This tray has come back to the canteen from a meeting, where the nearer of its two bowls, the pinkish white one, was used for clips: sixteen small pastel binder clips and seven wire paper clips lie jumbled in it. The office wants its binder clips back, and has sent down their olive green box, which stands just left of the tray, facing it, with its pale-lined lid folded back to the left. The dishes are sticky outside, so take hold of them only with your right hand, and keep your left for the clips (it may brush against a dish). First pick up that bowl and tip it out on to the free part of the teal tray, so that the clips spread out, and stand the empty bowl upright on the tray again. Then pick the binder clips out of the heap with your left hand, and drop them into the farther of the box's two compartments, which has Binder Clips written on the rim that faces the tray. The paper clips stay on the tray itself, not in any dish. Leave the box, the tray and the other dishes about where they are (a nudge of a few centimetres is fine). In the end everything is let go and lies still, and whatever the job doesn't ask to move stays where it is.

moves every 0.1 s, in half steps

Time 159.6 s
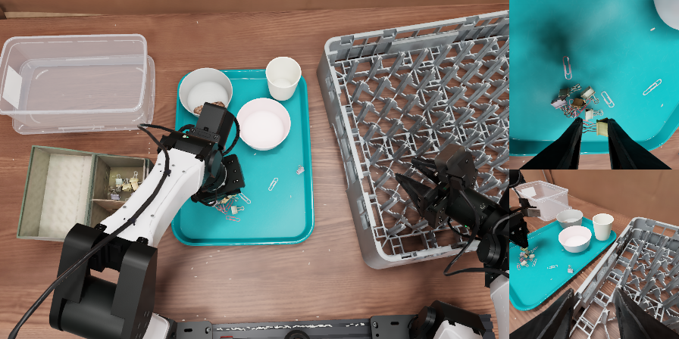C572 R564675308436540566573502569039 L484711306519598503595481525025

hold
hold
L490496501500506502500
L478492502502512504500
L460486503502526506500
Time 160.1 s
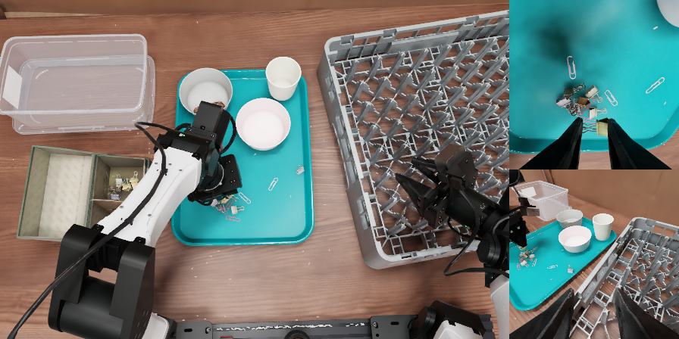C572 R564675308436540566573502569039 L482710306519598501596481523025

L446480504505538510500
L443478509507548511500
L443478509507554513500
L443482509507558513500
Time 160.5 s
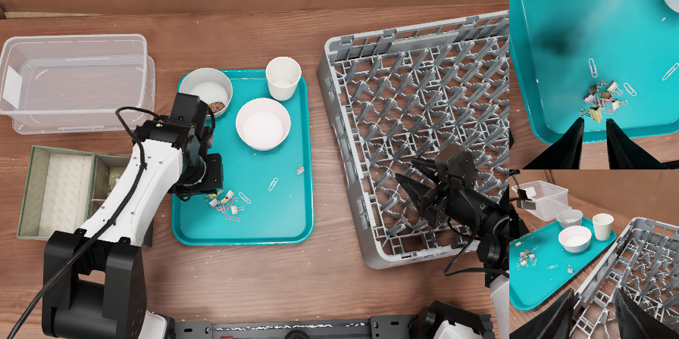C572 R564675308436540566573502569039 L473706307516599499599484503023

L443484509507560515507
L440484507507560515500
L442484507505560516507
L500500500500500500500
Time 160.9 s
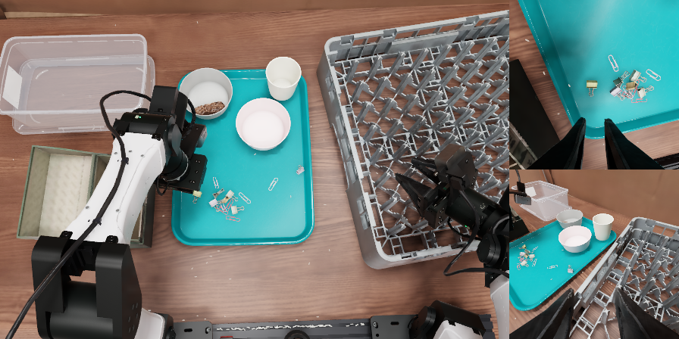C572 R564675308436540566573502569039 L465703307510599498597490478019

L500500500500500500507
L502504494498494498500
L502504494498500500507
L504504494
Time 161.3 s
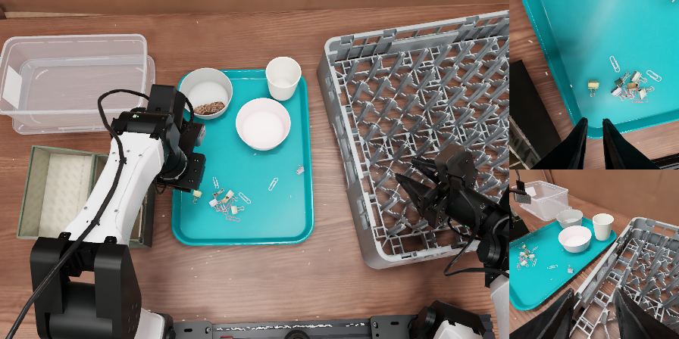C572 R564675308436540566573502569039 L465702308510599498597489480016

L504504494498500500507
L504504494
L504504494498500500507
L504504494
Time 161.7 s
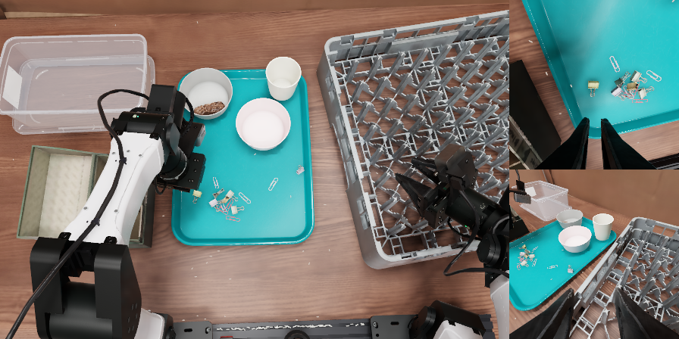C572 R564675308436540566573502569039 L465702308510599498597489480013

L502504494498500500507
L500504494
L500504494498500500507
L500504494
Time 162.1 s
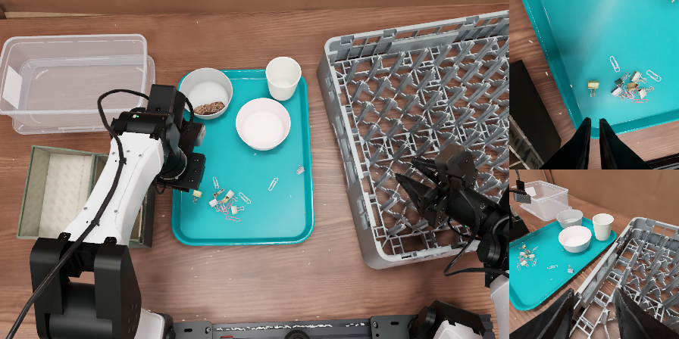C572 R564675308436540566573502569039 L465702308510599498597489480010

L500506494498500500507
L500506494
L500504496498500500507
hold
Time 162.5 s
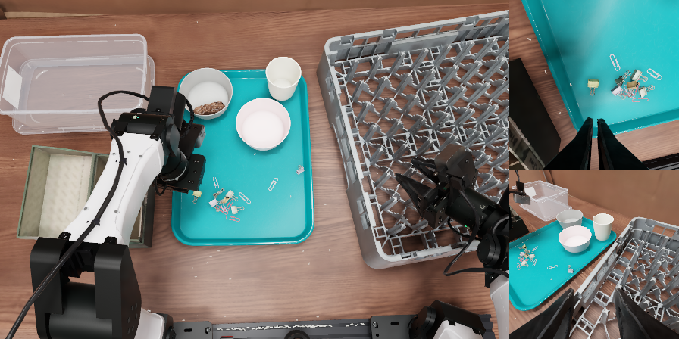C572 R564675308436540566573502569039 L465703307510599498597489480007

L500502500498500500507
hold
L500502500500500500507
hold
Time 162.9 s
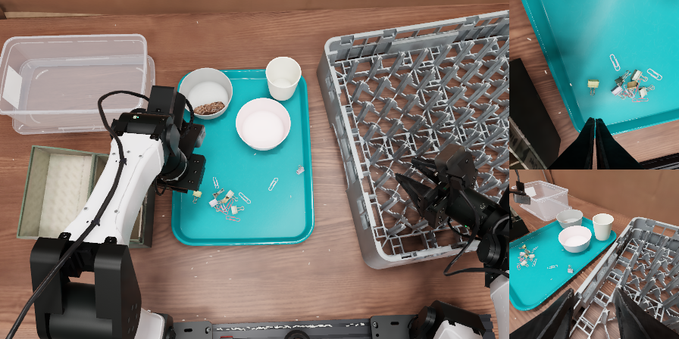C572 R564675308436540566573502569039 L465703307510599498597489480004

L500502500498500500507
hold
L500502500500500500507
hold
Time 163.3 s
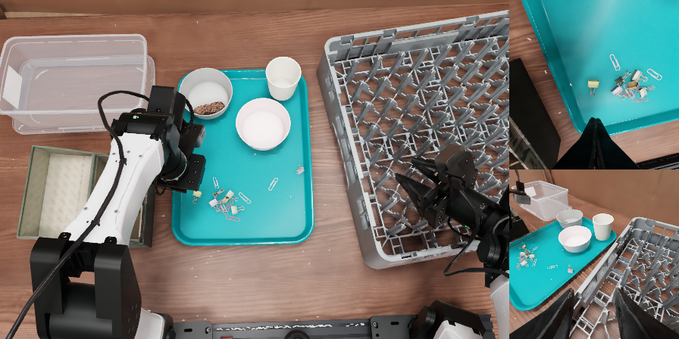C572 R564675308436540566573502569039 L465703307510599498597489480000

L500502500498500500507
hold
hold
L502512496500502504540
L503522488500504506540
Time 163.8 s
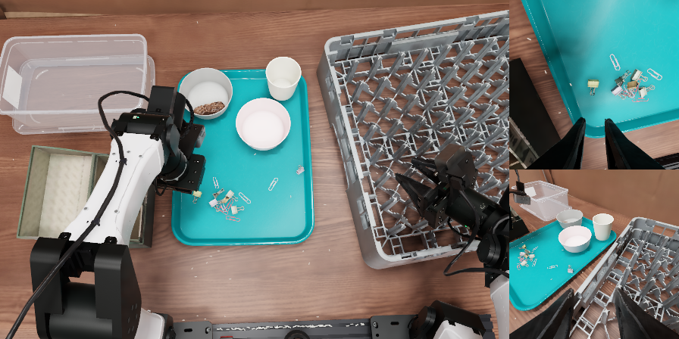C572 R564675308436540566573502569039 L465703307510599497597489479030

L502532480499506510520
L500532480499506514500
L499524486501506514500
L497520488503504512500
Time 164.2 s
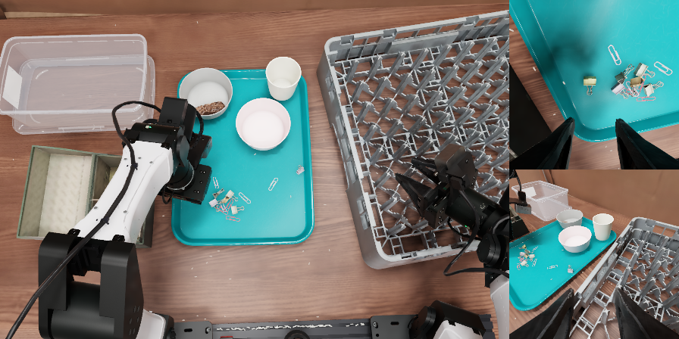C572 R564675308436540566573502569039 L466708304507600496597492476040

L495518490503504512500
L495516490503504512500
L495514492503504512500
L495514492503502510500
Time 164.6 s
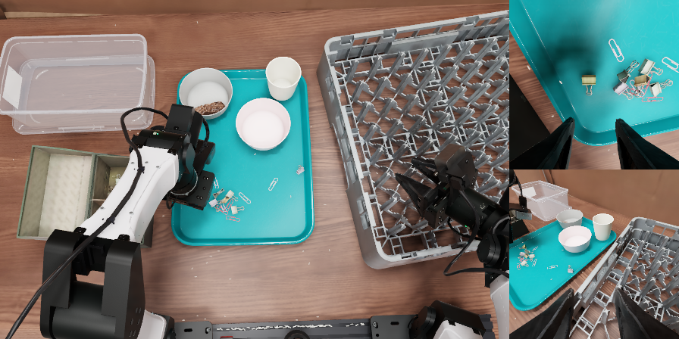C572 R564675308436540566573502569039 L466711302503600495596495473040

L496508494503500510500
L496504496503500508500
L496500500504500506500
hold
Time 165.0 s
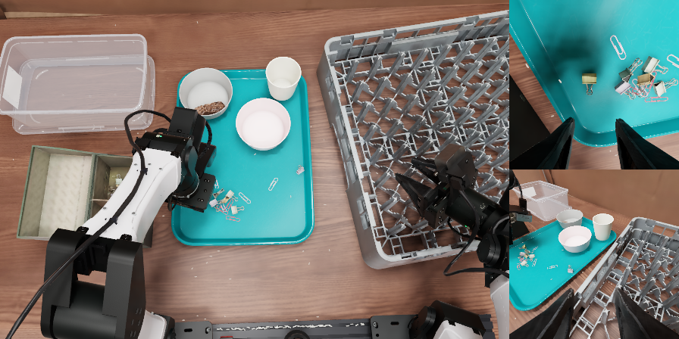C572 R564675308436540566573502569039 L466712301501600495596497473040

hold
hold
hold
L500496502
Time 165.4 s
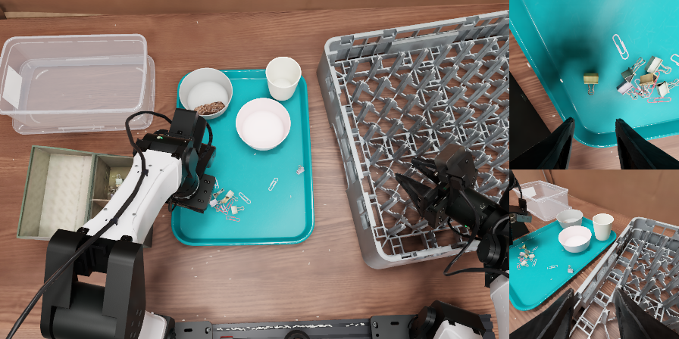C572 R564675308436540566573502569039 L466712301500600496596499473040

hold
hold
hold
hold
L499504508500500500495
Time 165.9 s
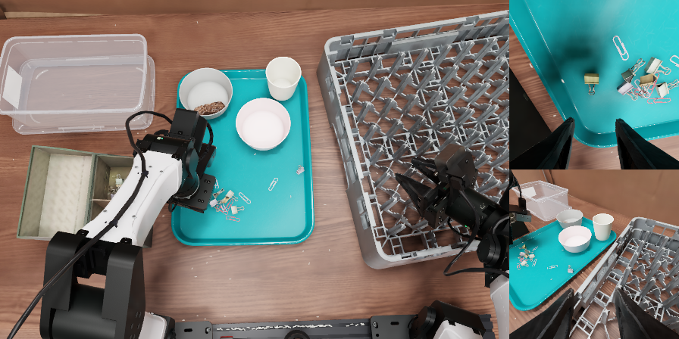C572 R564675308436540566573502569039 L466712302499600497596500473039

L499508516500500500495
L498520528498498500500
L497532536
L497528534
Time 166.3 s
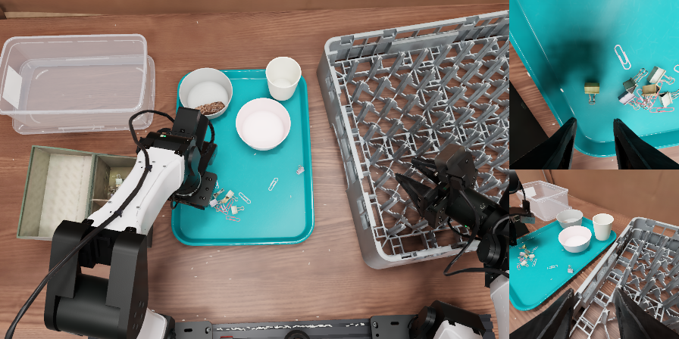C572 R564675308436540566573502569039 L466715304499600496596500473036

L496526528
L496526528
L496530524
L495524516
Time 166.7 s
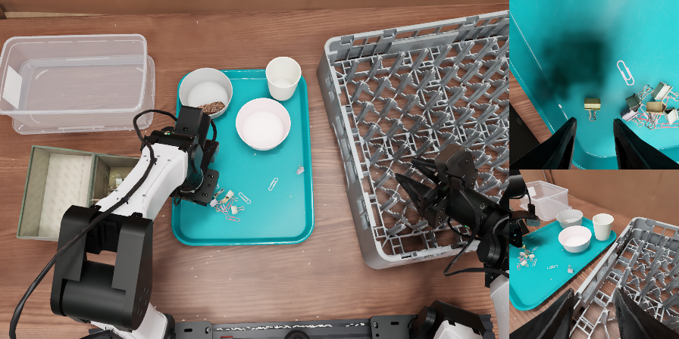C572 R564675308436540566573502569039 L467718306500600498596500473036

L495522510
L495522508
L496528506
L496530500
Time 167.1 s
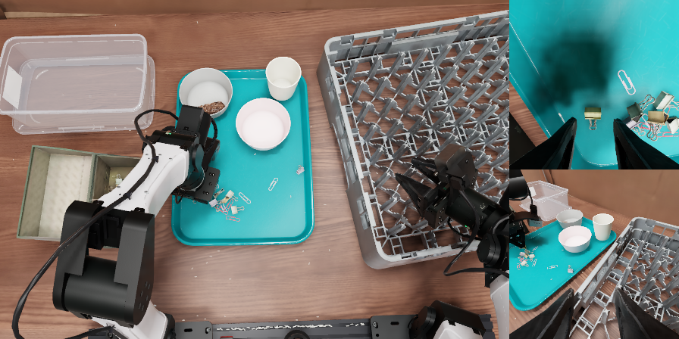C572 R564675308436540566573502569039 L467720308500600500596500473036

L496534496494498500500
L495530492492498501500
L493526491490498501500
L493522491492498501500
